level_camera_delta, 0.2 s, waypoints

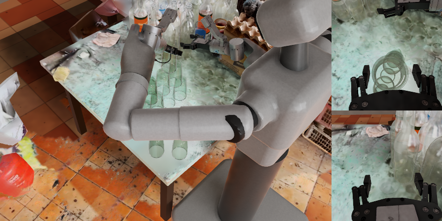R 117 980 1247, -76 28 59, 62 2 79, 70. L 29 858 1030, 29 70 65, 91 0 -41, 69. Camera 1176, 1 76 64, 100 -2 0

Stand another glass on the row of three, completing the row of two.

L499495498500500500501
